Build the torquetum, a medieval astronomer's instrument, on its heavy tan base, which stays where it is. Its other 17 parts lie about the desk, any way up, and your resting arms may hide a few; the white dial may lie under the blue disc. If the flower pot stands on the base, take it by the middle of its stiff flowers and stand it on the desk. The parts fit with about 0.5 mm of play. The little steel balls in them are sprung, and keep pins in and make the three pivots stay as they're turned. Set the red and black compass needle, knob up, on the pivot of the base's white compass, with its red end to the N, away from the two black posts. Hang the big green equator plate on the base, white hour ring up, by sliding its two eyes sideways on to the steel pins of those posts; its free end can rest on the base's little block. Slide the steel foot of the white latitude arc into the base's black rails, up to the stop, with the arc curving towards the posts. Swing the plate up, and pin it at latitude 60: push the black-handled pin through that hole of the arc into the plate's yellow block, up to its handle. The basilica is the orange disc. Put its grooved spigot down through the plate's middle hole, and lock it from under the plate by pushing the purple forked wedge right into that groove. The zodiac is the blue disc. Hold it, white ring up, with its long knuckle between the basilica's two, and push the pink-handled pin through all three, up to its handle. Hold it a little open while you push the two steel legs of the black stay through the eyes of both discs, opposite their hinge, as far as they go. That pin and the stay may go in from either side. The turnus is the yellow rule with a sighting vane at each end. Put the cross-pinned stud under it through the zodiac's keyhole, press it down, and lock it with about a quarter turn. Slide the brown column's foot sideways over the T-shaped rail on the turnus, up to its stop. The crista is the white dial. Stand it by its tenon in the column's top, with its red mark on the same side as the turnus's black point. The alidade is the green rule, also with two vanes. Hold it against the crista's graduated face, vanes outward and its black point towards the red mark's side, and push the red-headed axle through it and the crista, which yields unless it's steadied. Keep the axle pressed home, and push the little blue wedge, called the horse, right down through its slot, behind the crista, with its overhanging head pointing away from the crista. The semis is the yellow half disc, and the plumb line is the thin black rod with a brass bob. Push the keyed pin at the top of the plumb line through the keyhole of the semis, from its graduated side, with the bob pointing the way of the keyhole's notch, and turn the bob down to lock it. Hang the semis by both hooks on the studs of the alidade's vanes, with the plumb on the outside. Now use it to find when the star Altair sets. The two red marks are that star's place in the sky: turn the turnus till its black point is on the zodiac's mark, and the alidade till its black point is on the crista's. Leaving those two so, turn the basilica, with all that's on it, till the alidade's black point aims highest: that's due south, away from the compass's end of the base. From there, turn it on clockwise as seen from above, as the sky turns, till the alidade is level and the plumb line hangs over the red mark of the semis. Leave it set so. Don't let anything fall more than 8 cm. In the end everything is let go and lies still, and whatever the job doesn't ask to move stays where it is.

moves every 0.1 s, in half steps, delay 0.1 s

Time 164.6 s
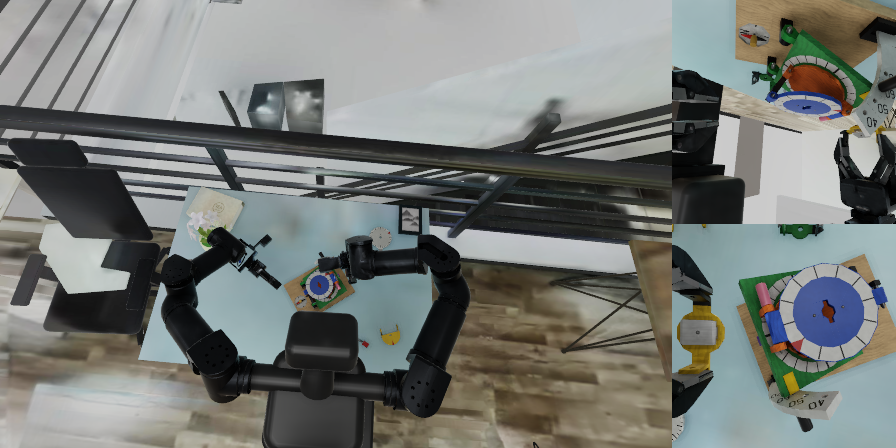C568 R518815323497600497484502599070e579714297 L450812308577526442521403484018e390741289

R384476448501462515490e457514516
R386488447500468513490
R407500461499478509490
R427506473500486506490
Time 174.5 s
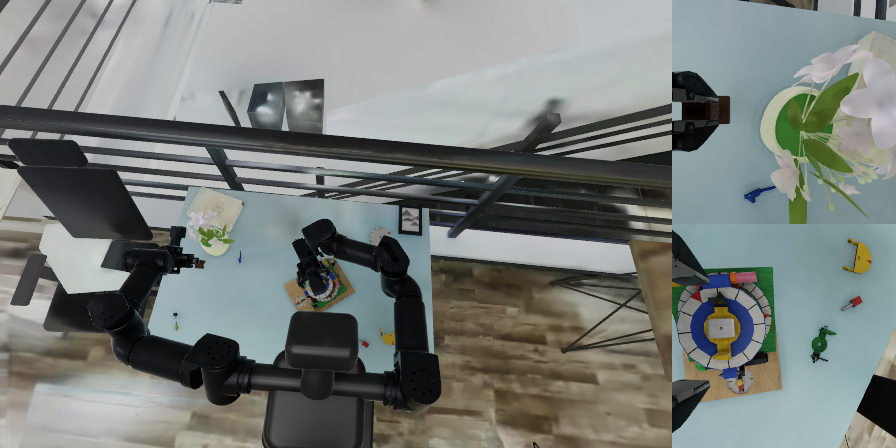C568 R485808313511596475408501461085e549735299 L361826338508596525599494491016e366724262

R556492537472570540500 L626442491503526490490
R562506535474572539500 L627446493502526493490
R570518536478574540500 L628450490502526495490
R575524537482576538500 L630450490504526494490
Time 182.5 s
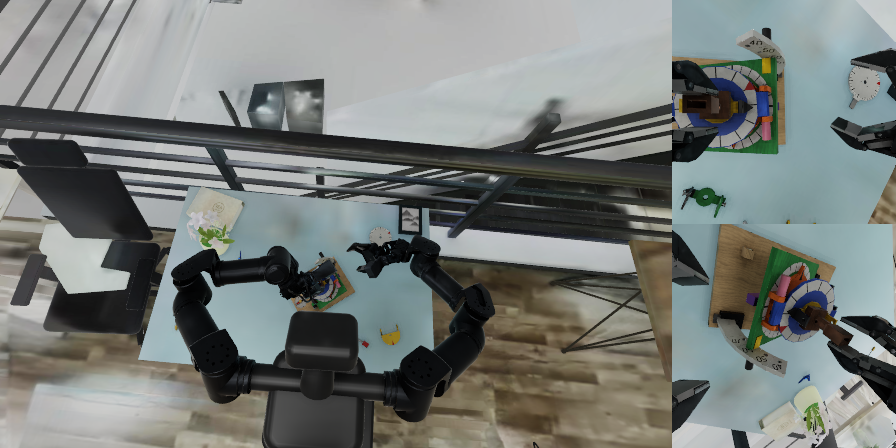C568 R520813335426567503454446570085e600745269 L489806308531593519549502413031e397742293

R557552528518478468487 L485462501
R573566538529466449487 L484460502
R576566545534460441470 L484460502
R569558543537458438477 L486462503
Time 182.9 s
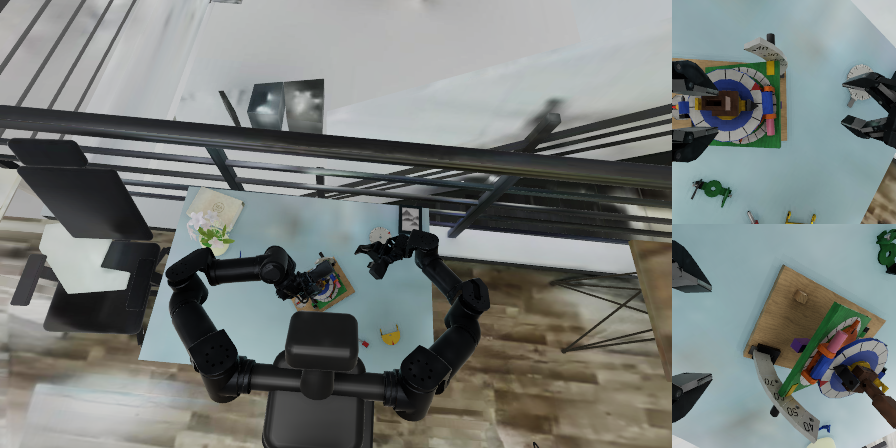C568 R531824339442582502433451555075e597744273 L487801307531593519549501413031e395740293

R568558542537458438471 L491476505
R567558540535456438483 L494490508
R562556535529464449490 L496498506
R554552532524470460500 L496498506
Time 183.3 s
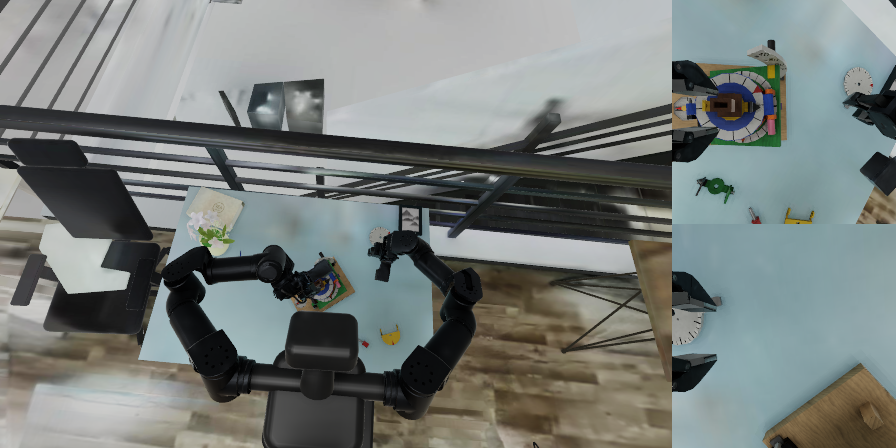C568 R549838348486598517403484517040e593742280 L486796306531593519549502413031e394737294

R544542522514482474500 L496498506
R527530511507490485500 L496498506
R513512508504496492500 L496498506
R501504502 L498498505
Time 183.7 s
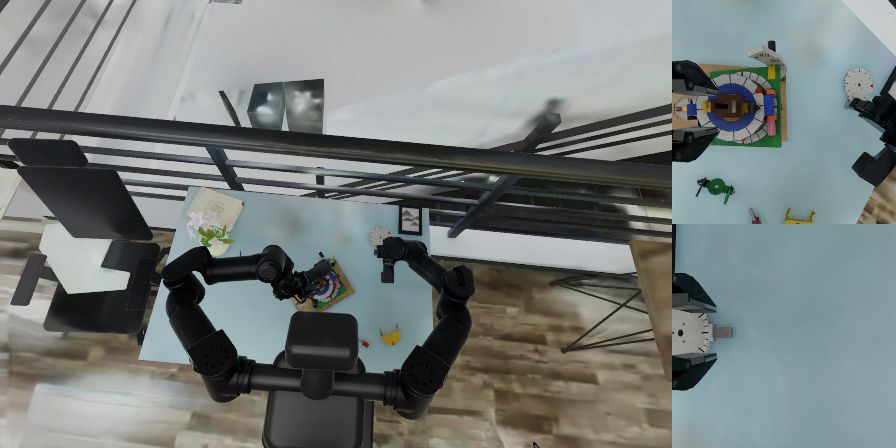C568 R557846352501597525400500504039e590743281 L485796307531593519549502413031e393737293

hold
hold
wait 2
R499514504
R501530508
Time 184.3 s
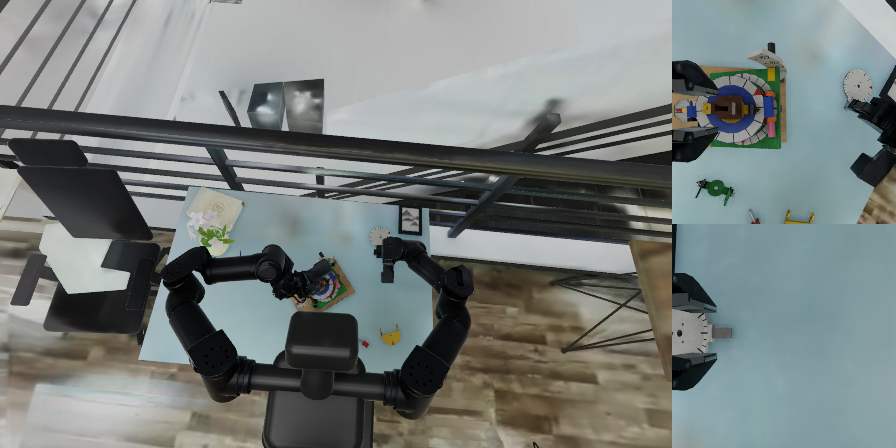C568 R557846353501597525400500504039e589743282 L485796307531593520550502413031e393737293

R499540509
R498546507
R498538507
R499530504
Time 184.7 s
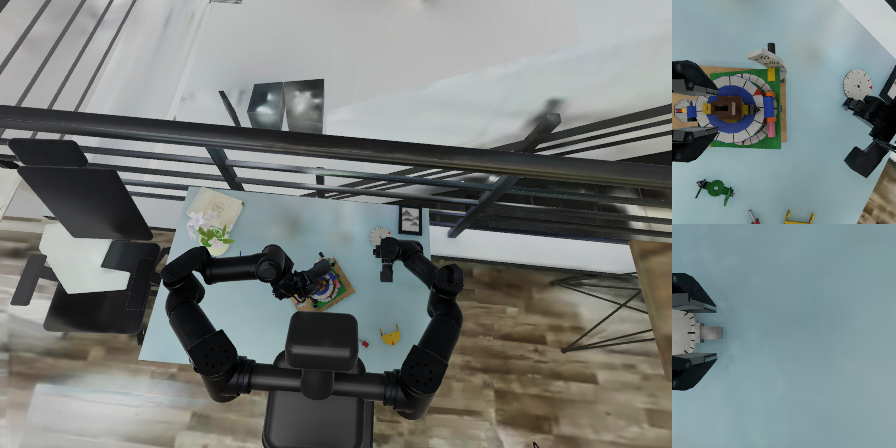C568 R557853355501597526400500504039e584746284 L485796307531593520550502413031e393737293

R499514503501500502460
R499506498501500502460
R501502497500500500472
R501502497500500500487
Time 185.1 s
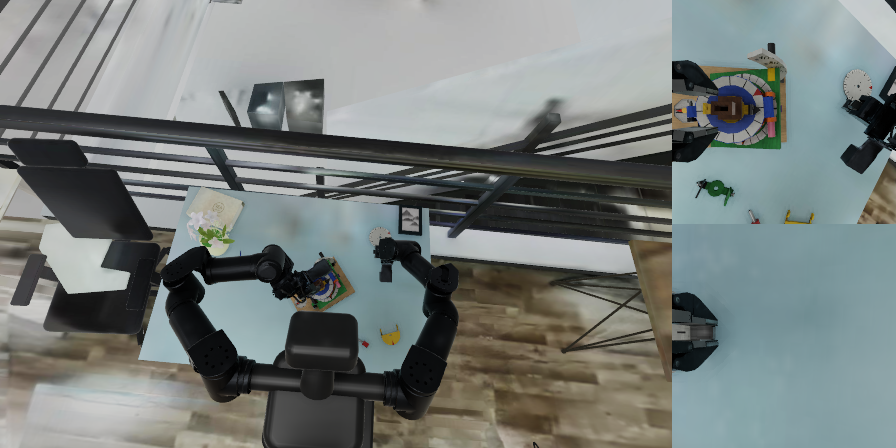C568 R557856355500597526400500504014e581747284 L485796307531593520550502413031e393737294

R499502498500500500487
R499502498500500500487
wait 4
R501486497 L508482510495496498500
R502472499 L513464519492494494500
R499444503503492503490 L524434544476482481500
R497424503509482507490 L530414559459472468500
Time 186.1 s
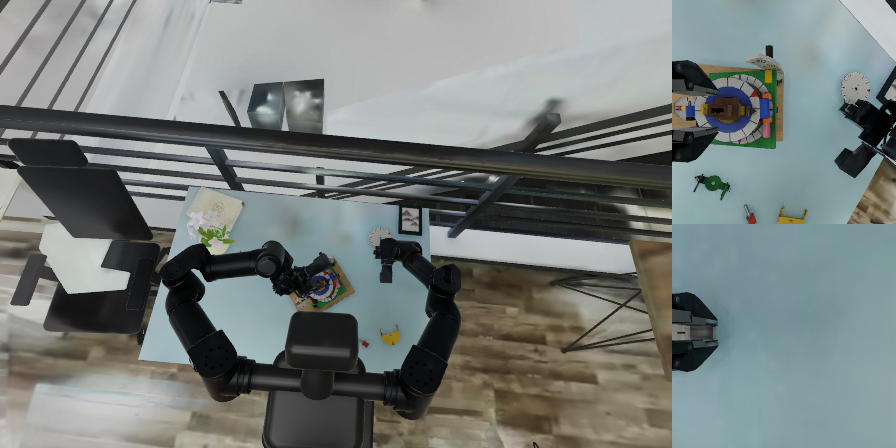C568 R557853354500597525400499502014e585745283 L487791309533593515553494415031e394735295

R486398484520460514490 L526420580450462461492
R475384465528442520490 L526438578442458457492
R463384445530432523490 L531460574440456458490
R460388436532430525490 L536474570440458458494
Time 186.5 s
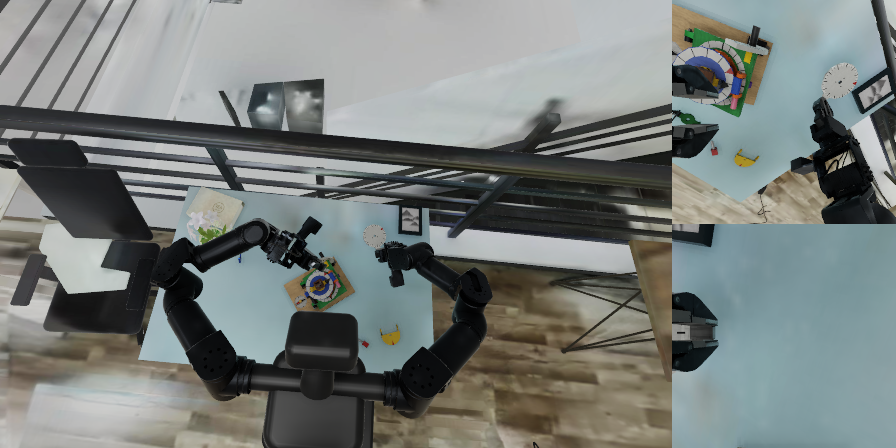C568 R552837350483592534403492475014e599737276 L492777320555584494562455436025e393731296

R455394429532430525490 L551486558447466464500
R455398423530432523490 L557494554456470471500
R454400425526438520490 L555500534472482480500
R455402427524444519490 L541506519486492490500
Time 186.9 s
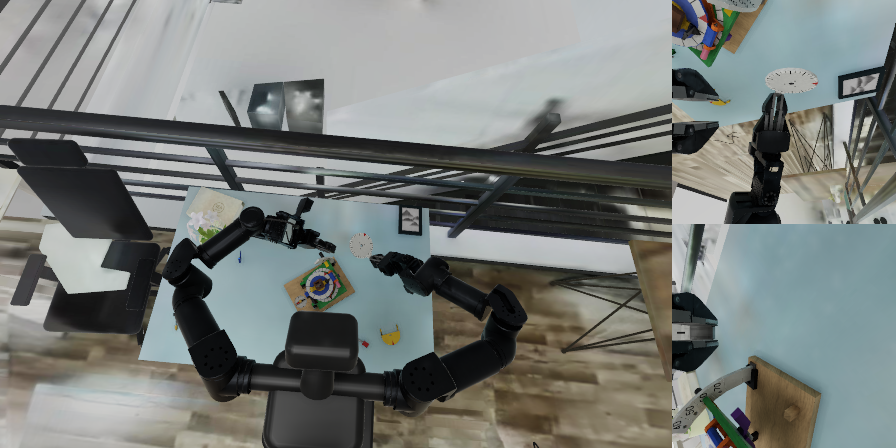C568 R542816336449578536431488428014e614726261 L502772333577562484557422475020e398736297

R461414439521458516490 L524504506494498496500
R469428449515470512490 L511502500
R479448465509482507490
R486460479506490504490 L503502497
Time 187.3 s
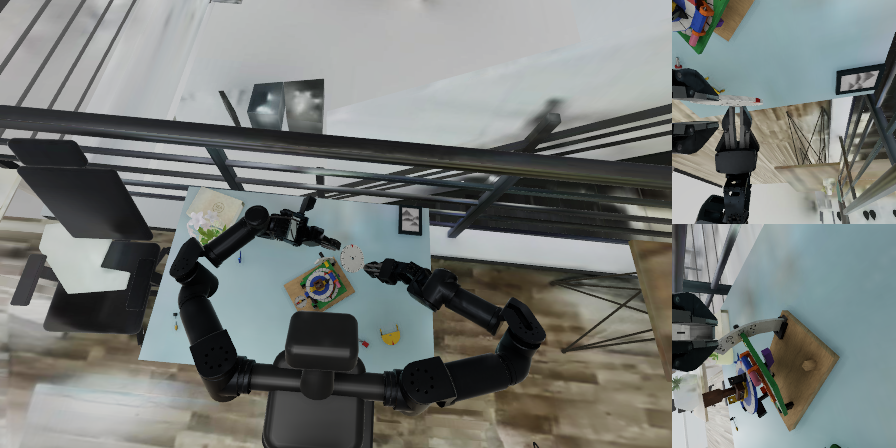C568 R533799323430567526459493409014e620721250 L506772336580558484555419482020e402737299

R494478494503496501490 L503502497
R499488503 L503500497
R501496504 L503500497
R499496503 L503502497
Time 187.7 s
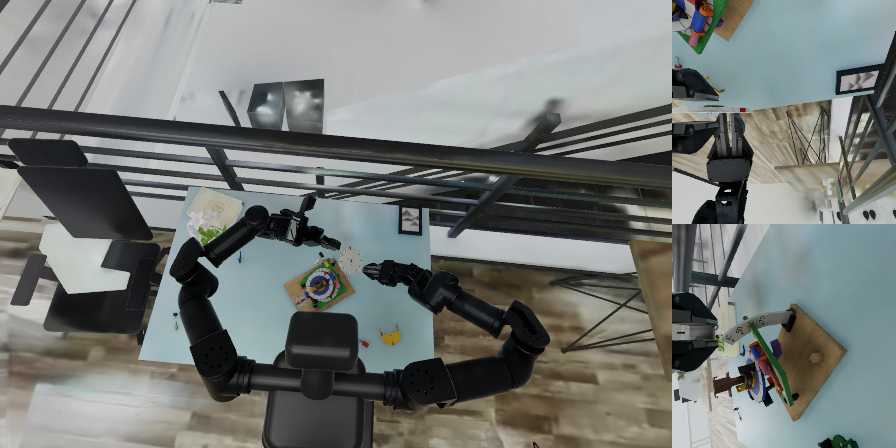C568 R532794320428565524463494407014e621719248 L506772336580557484555418482020e402738299

R501496502 L503502497
R501496502 L503502497
R501496502 L503502497
R499496503 L503502497
R499496504 L503500497
R501496504
R501496504
R501496504
R501496504
R499496504 L513512495497500499500
R501498502 L525522493
L533532490
L535532492
L531526491
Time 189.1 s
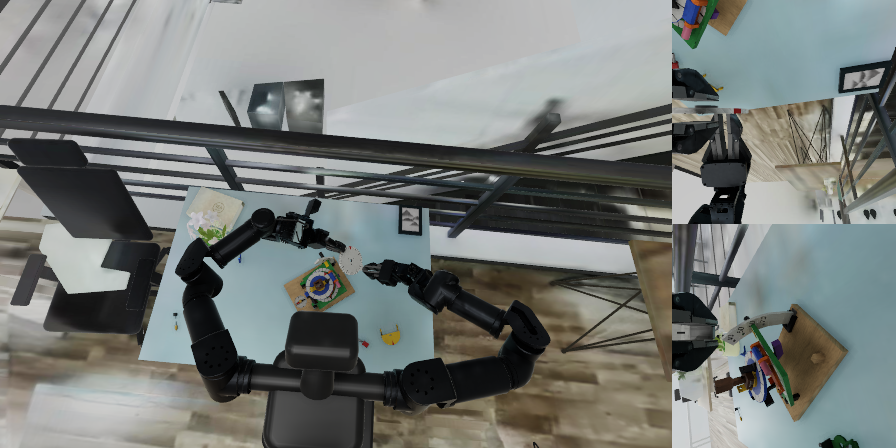C568 R532794320428565524463494407014e621719248 L511776335581557483554418482020e405739299

L523520494
L512510498498500501480
L504504501498500501480
L499502503500500500488
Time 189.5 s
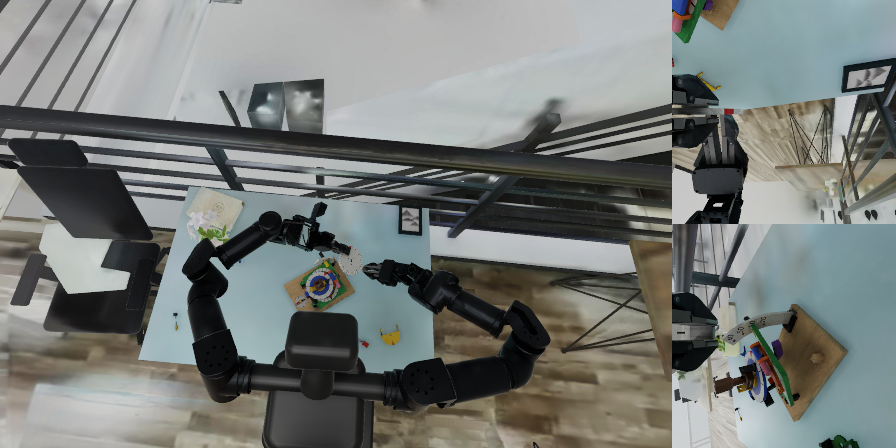C568 R532794320428565524463494407014e621719248 L516780333581557482554418483009e408742300

L498500501500500500494
L498500501500500500494
L498500501500500500494
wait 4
R500500500500500500514
R500500500500500500511
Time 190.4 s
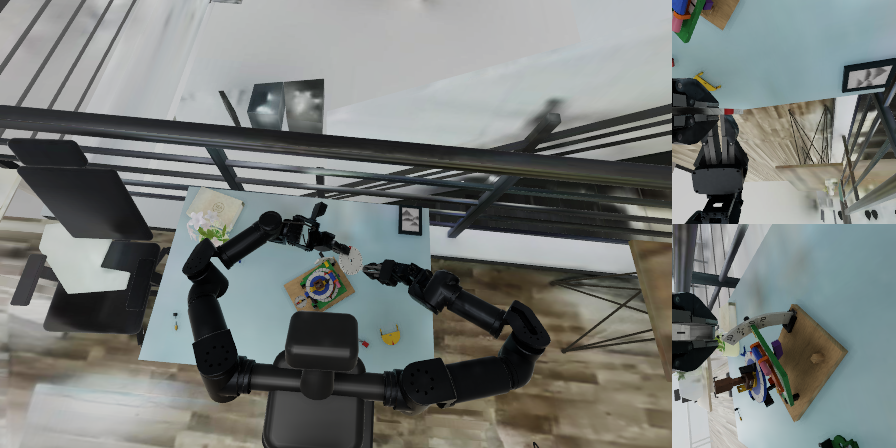C568 R532794320428565524463494407014e621719248 L516780333581557482554418483006e408742300

R500500500500500500509
hold
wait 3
R509492497 L485488495506504504494
R517484494 L469474485512510509494
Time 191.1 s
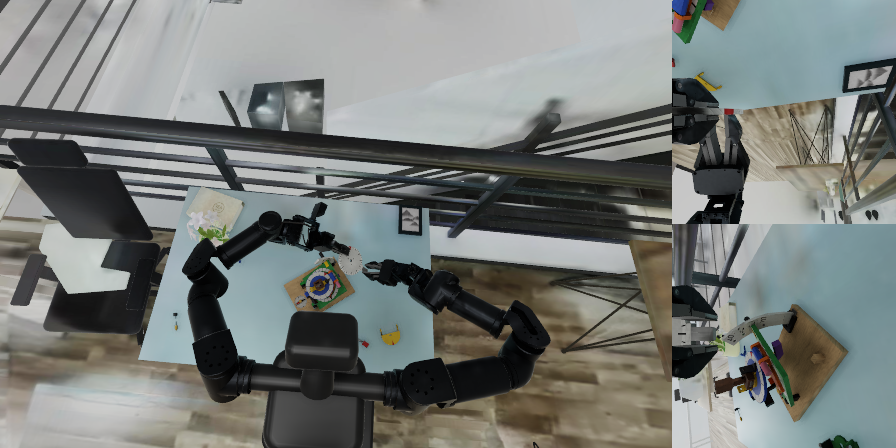C568 R532794320428565524463494407024e621719248 L515780333580557482555418482006e408741300

R526478495 L448450461529526522494
R528476494 L434438441542538534494
R519474493503498503500 L431438433552546539494
R508470493504496505500 L429454432558548543494
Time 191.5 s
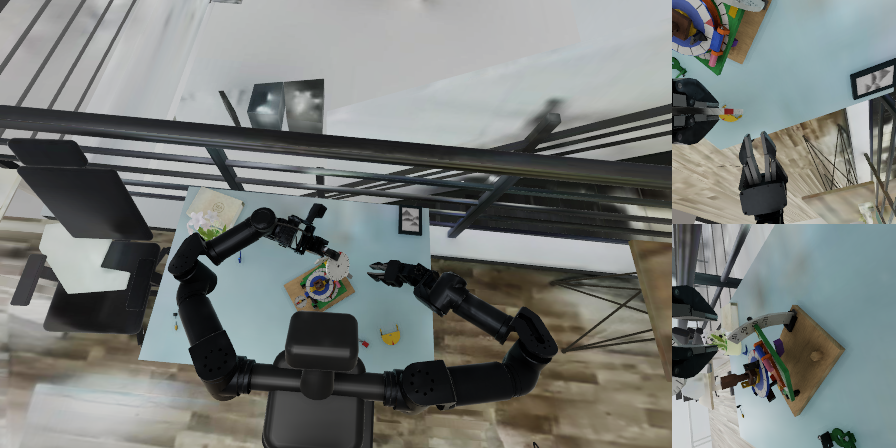C568 R536790318428565524464494407024e622717244 L504771325564575483562436455006e402732301

R463464492505484520500 L432470440559544545494
R421454492510474533500 L434482447559542545494
R405454483510470541500 L455496459550534537494
R405452472511468543500 L475504466541528530494
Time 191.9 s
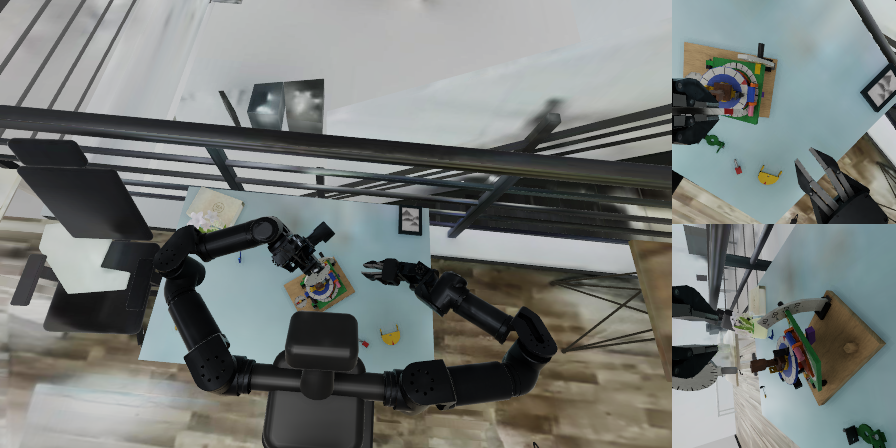C568 R526780317415550517477495403024e622718245 L490767314534594503557481420006e399719302

R423458470508470535500 L496516478524518519494
R438464469507474531500 L508522487512510510494
R460474478506484523500 L507528495504504505494
R473484484504488516500 L505528496
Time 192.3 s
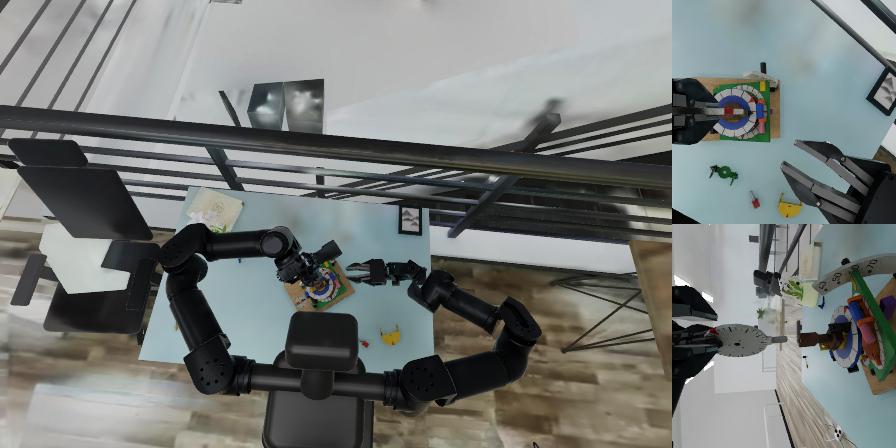C568 R513771312404528503496498400024e619723252 L489769311524596515550501413006e401715304

R487494492500494506500 L503518497
R495500498 L501508496
L501504497
hold
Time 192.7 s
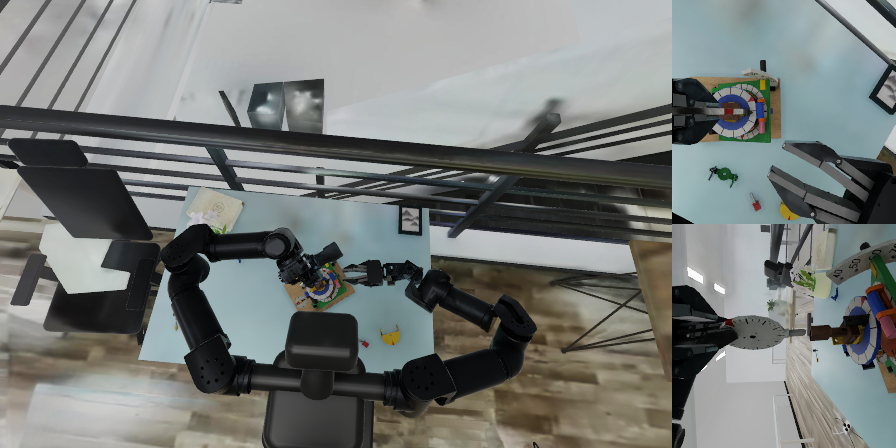C568 R510769309402521498501500400024e618725254 L489772311524596515549501413006e402718304

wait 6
L499504498
L501508496
L501506496
hold
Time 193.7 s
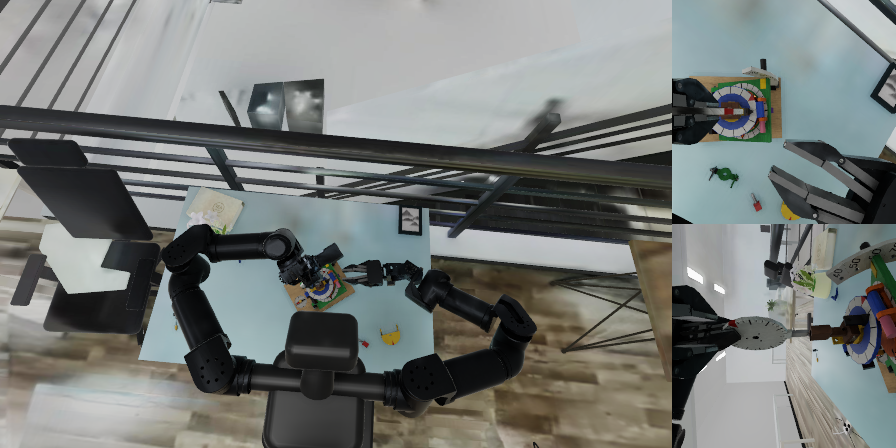C568 R509769309402521499501499400024e618725254 L489773310523596514549501413006e402718304

L500502500
L500504500
L500506500
L500506500
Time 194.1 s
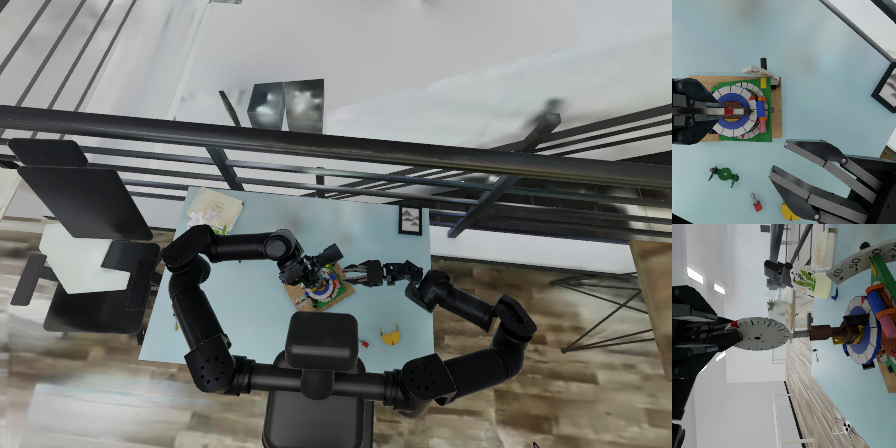C568 R509769309402521499501499400024e618725254 L489774310523596514549501413006e402719304

L502506499e498492501
L503506501e500492500
L499504503
L501506502
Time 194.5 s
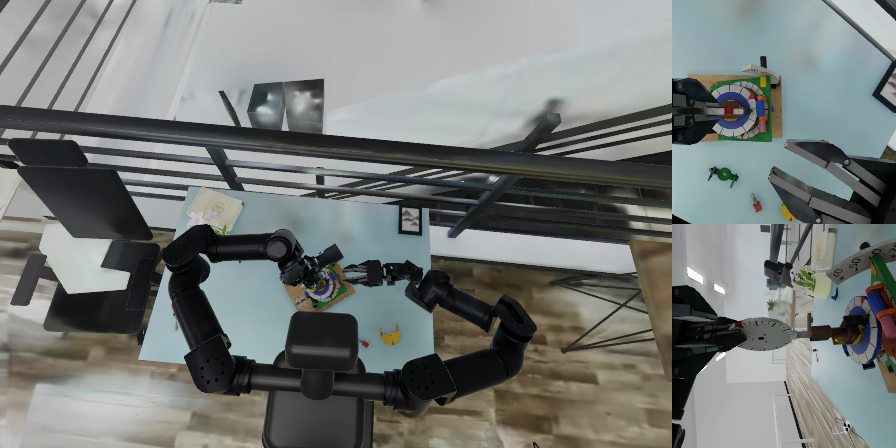C568 R509769309402521499501499400024e618725254 L489776310523596514549501413006e402718304

L500504500
hold
hold
hold
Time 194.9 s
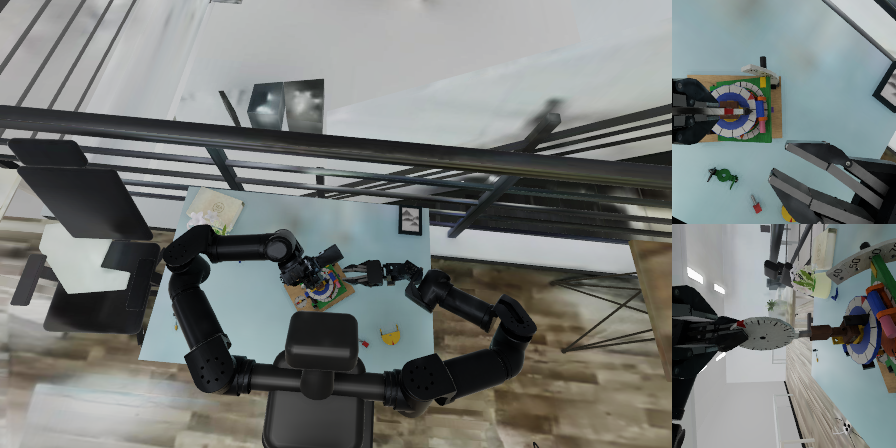C568 R509769309402521499501499400024e618725254 L489776310523596514549501413006e402719304

L500506500
L501510502
L502512499
L503512501
L502514499
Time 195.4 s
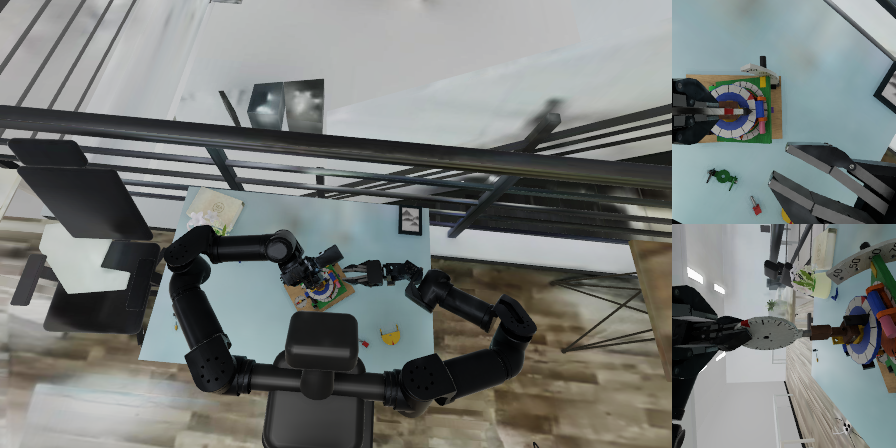C568 R509769309402521499501499400024e618725254 L490778311523596515549501413006e402720304

L503514501501500502494
L502514499
L503512501
L503508501500500500518
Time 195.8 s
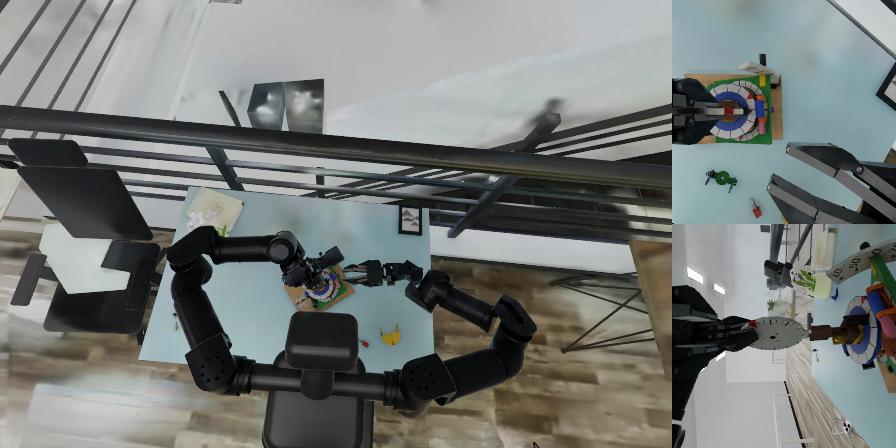C568 R509769309402521499501499400024e618725254 L490781311523596515548502413006e403721304

L502504499500502500518
L500500500500500500515
L500500500500500500505
hold
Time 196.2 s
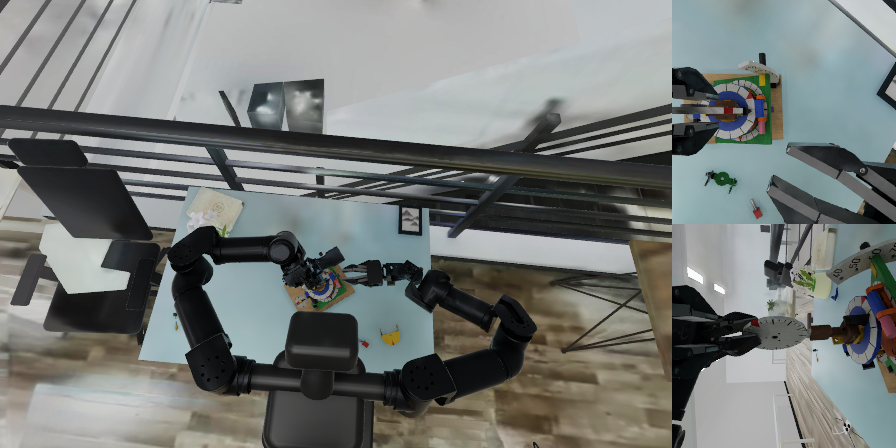C568 R509769309402521499501499400024e618725254 L490781311523596515548502412022e403722305

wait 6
R499516490497502499500 L497486499
R496532482492504496500 L492472496
R492566460479510488500 L490462497
R489588446471516483500 L491458499
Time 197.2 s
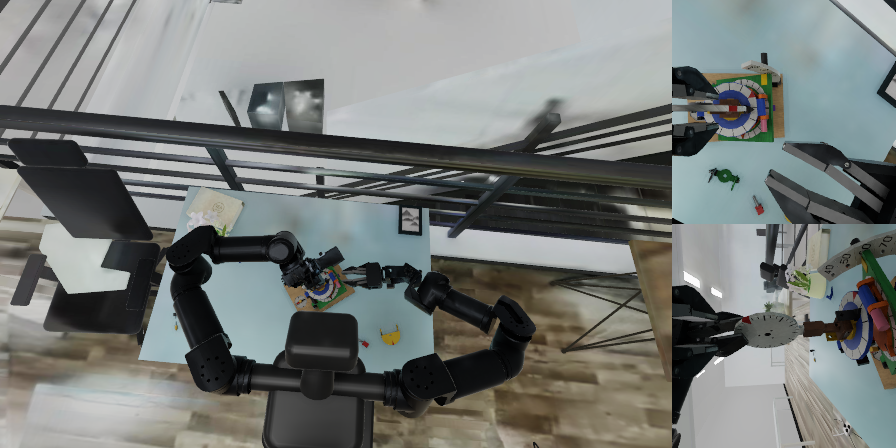C568 R509774308403524501498495400024e618725253 L489778310523596514548501412023e403720304

R486604433461518469512 L480454499
R486610431457518458512 L468450501
R485604429465508444517 L443472508
R483602430470500434511 L424494512
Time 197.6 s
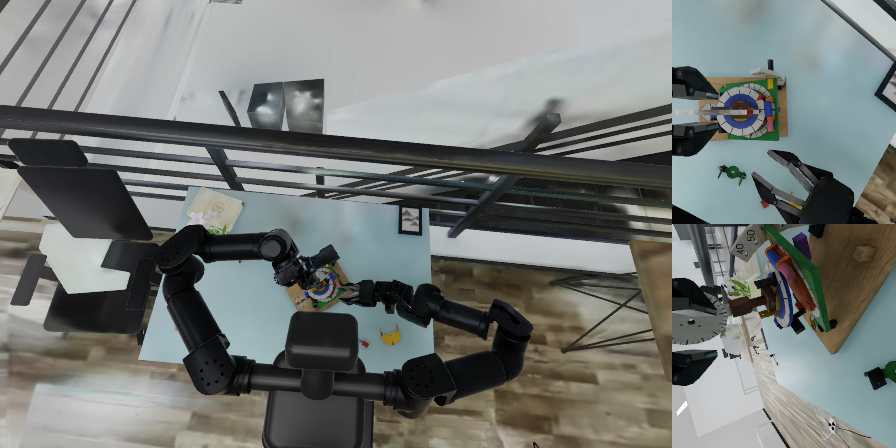C568 R508796296413550505479472406035e617727254 L484770309523596514548502412023e398715303

R481592435483486430516 L433504509
R478588438491474429511 L455502504
R477590442505464432514e378556629 L479500501
R476592445513456436509e349568613 L494498500
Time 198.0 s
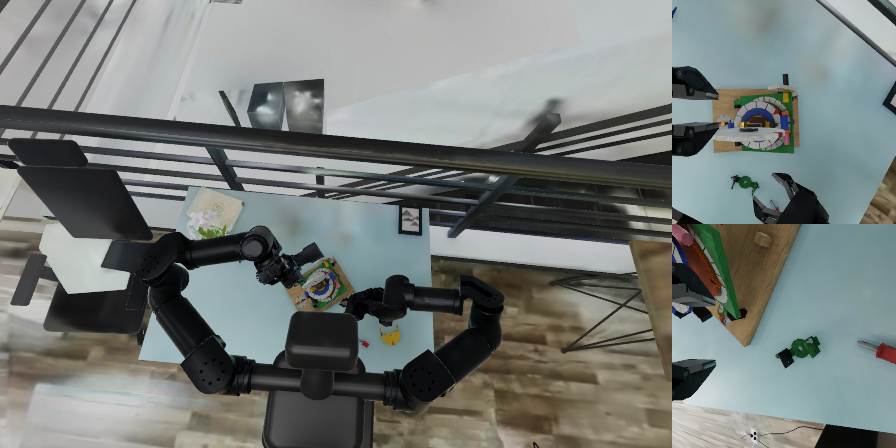C568 R507818283451587492472475407053e603732273 L473771310523596515548502412023e389715297

R473594435517452445506
R472598434519448451500
R479590435515458465500 Le495488498
R480576444511468477500 Le495486498
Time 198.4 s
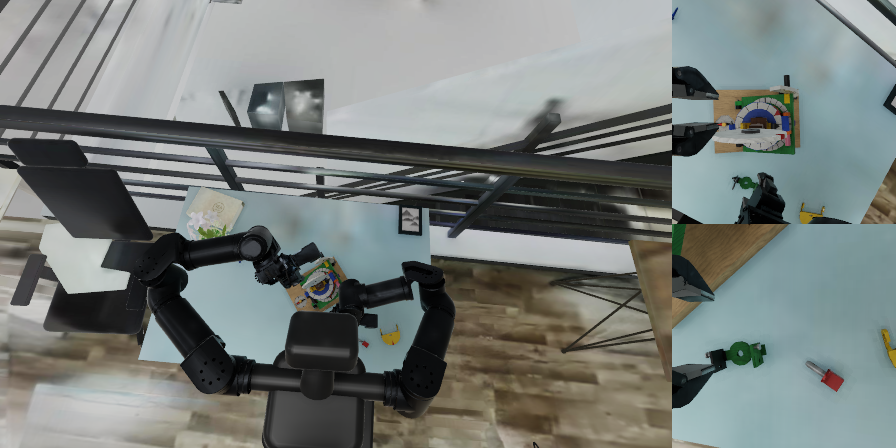C568 R504837272490599496496495400060e575745289 L473771310523596514548502412023e389715296

R492554460507480485500
R491538469504486492500e451516500
R495520487501494497500e476502504
R499506498
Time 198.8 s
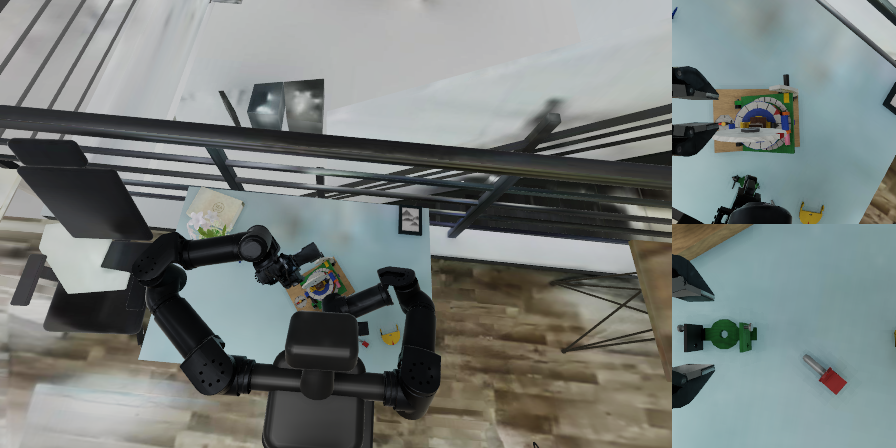C568 R502847265499600500509500400060e561752289 L473770310523596515548502412023e389713296

R499500504
hold
hold
R498516501
R500532500
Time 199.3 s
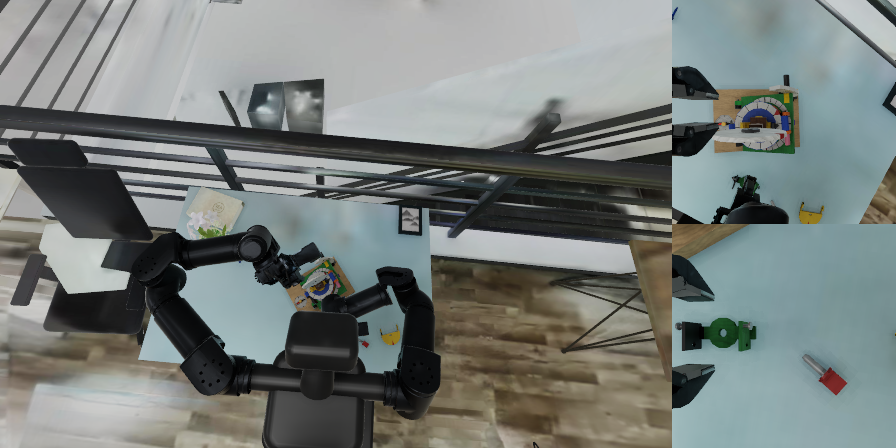C568 R502847265499600500509500400060e560752289 L473770310523596515548502412023e388713296

R501542497
R502544495
R501536496
R502528495
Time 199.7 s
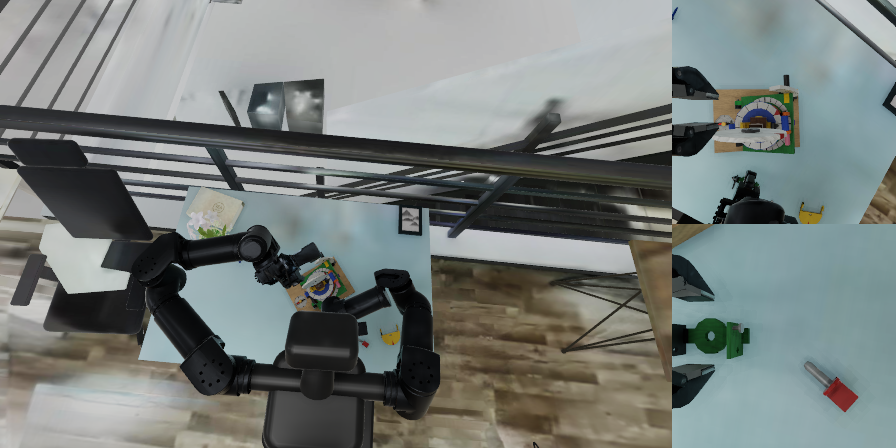C568 R502854266499600500509501400060e559754288 L473770310523596515548502412023e388713296

R501514496500498500460
R501506497500498500460e506510492
R499502498500500500460e506508492
R498500494498502501464
